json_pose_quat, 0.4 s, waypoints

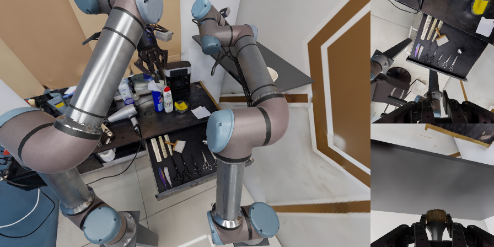R 764 -286 536, 45 -66 -60, 83 56 -1, 39. L 431 78 553, -33 -28 -90, 65 -76 0, 22. Camera -88 -5 921, 62 -2 -78, -3 -100 0
{"right": {"position": [0.764, -0.286, 0.536], "rotation": [0.392, 0.417, 0.792, -0.210], "gripper": 0.039}, "left": {"position": [0.431, 0.078, 0.553], "rotation": [0.074, 0.916, 0.336, -0.207], "gripper": 0.022}}

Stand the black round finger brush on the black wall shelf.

{"right": {"position": [0.772, -0.305, 0.539], "rotation": [0.399, 0.443, 0.770, -0.230], "gripper": 0.000}, "left": {"position": [0.431, 0.078, 0.554]}}
